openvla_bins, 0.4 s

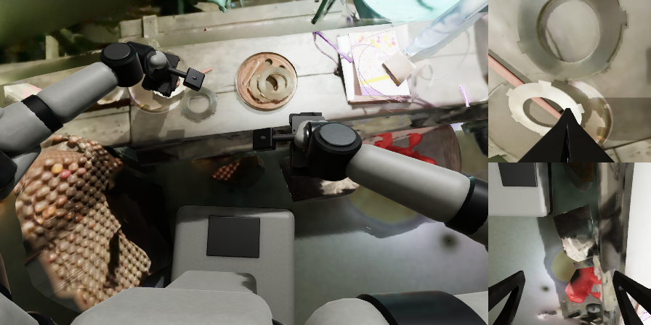R 129 -24 621, 2 21 98, 2 -98 21, 89. L -201 -204 756, 4 21 98, -28 94 -19, 0. Camera 744, -3 -20 -98

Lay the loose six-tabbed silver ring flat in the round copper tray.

128 128 128 128 128 128 253 130 126 128 116 121 93 99
